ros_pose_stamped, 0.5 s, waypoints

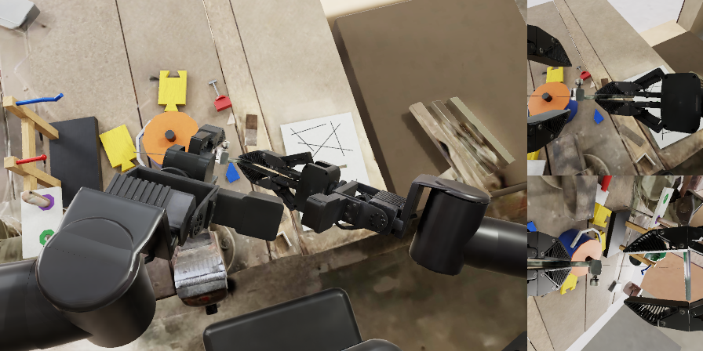R 419 -12 155, 63 71 -33, 75 -44 50, 8. L 416 42 239, 44 -25 -86, -74 43 -51, 60. Camera 206 16 890, 24 -6 -97, -26 -97 0
right_pose: {position: {x: 0.4191, y: -0.0120, z: 0.1548}, orientation: {x: -0.624, y: -0.523, z: -0.575, w: 0.084}}
right_gripper: {position: 0.0082}
left_pose: {position: {x: 0.4160, y: 0.0417, z: 0.2386}, orientation: {x: -0.481, y: 0.836, z: -0.228, w: 0.133}}
left_gripper: {position: 0.0597}

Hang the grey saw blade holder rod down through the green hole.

right_pose: {position: {x: 0.4184, y: -0.0101, z: 0.1578}, orientation: {x: -0.621, y: -0.524, z: -0.577, w: 0.085}}
right_gripper: {position: 0.0000}
left_pose: {position: {x: 0.4357, y: 0.0307, z: 0.1897}, orientation: {x: -0.479, y: 0.839, z: -0.225, w: 0.127}}
left_gripper: {position: 0.0600}
